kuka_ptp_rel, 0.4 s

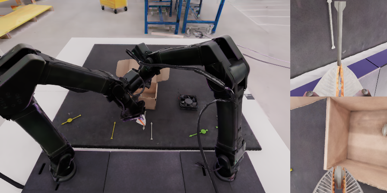R joints 45 113 83 -28 -7 47, 365 56 136, 33 45 -83, -1 -88 -47, 10. L joints -46 88 47 -28 22 -46, 177 8 97, -5 -51 -86, -8 -86 51, 2. Camera -220 2 629, 72 0 -69, 0 -100 0

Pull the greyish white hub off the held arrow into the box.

R: PTP_REL {A1 -1.12, A2 12.82, A3 19.26, A4 -15.60, A5 11.12, A6 -2.38}
R: GRIP(0.0)
L: PTP_REL {A1 -9.37, A2 16.59, A3 18.63, A4 -11.80, A5 -10.33, A6 -7.30}
L: GRIP(0.0)
